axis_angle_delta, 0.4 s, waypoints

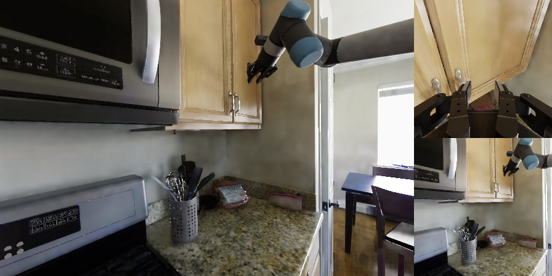R 600 -145 700, 74 -52 -42, -58 -82 0, 35. Camera 259 546 460, 69 -72 -3, -73 -69 -3

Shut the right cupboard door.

done
